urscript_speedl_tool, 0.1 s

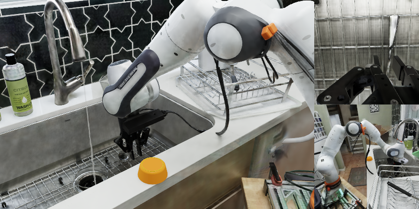R -76 653 860, 13 99 -6, -81 7 -58, 28. Camera 733, 0 46 89, 100 0 0

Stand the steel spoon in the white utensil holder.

speedl(in_tool([-0.012, 0.010, 0.026, -0.05, 0.03, 0.04]), a=5)
rq_move(175)
